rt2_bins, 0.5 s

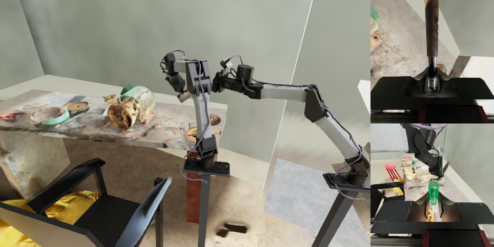R 306 342 289, 42 90 7, 91 -42 0, 22. L 450 518 196, 74 6 -67, 49 -73 48, 21. Camera -756 289 655, 86 14 -49, 16 -99 0

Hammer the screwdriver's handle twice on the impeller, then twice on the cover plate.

0 139 115 131 125 130 122 255 129 127 82 156 171 81 255
